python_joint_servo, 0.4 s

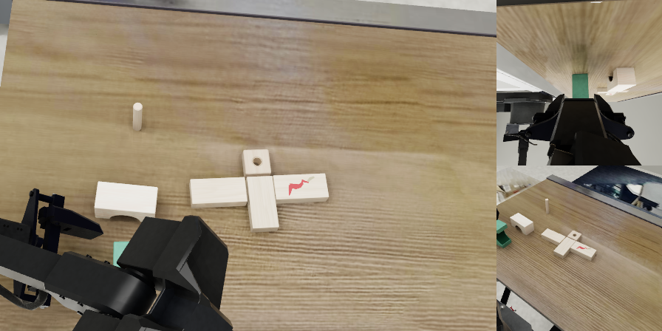R joints 60 45 -11 -24 109 -22, 202 225 57, -5 -86 -52, 100 -7 2, 44. Camera 0 185 710, 41 -16 -90, -4 -99 15
arm.servo_j([1.048, 0.783, -0.188, -0.421, 1.905, -0.379])
arm.gripper.move(0.044)

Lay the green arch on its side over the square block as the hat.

arm.servo_j([0.771, 0.653, -0.213, -0.019, 1.991, 0.036])
arm.gripper.move(0.045)
